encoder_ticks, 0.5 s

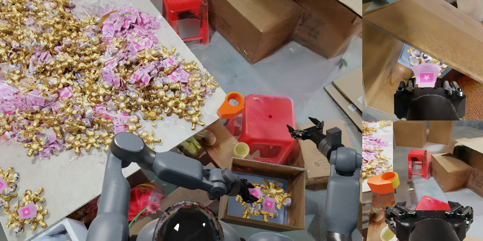R joints -67 40 49 90 26 -36 -41, 537 -468 395, 75 28 -60, 35 -94 0, 103. L joints -8 -86 80 -99 82 -26 27, 241 -291 282, 0 -63 -77, 94 27 -22, 54. Camera 35 4 1595, 38 2 -92, 3 -100 -2
1289,2505,2600,3076,2349,1643,1583,103,1952,1068,2961,923,2981,1756,2353,54

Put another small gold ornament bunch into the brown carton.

1289,2505,2600,3076,2349,1643,1583,103,1995,1038,2965,976,3001,1750,2360,13
